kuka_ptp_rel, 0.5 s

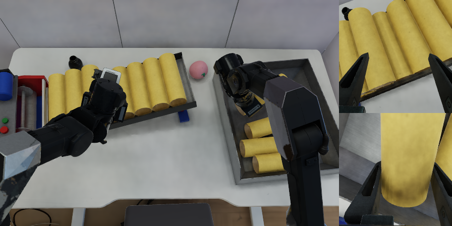R joints 19 136 -100 47 -25 76, 431 -261 87, 26 -37 -89, -85 -53 -3, 54. L joints -35 107 -61 -2 27 -6, 392 149 204, 79 1 -61, -18 -95 -25, 77. Camera -7 3 863, 47 -2 -88, -2 -100 1

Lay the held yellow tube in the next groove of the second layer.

R: PTP_REL {A1 4.04, A2 -7.03, A3 12.22, A4 -11.85, A5 -7.15, A6 -16.95}
R: GRIP(41.3)
L: PTP_REL {A1 -1.14, A2 -1.54, A3 -0.70, A4 -0.63, A5 -6.22, A6 9.46}
L: GRIP(78.2)
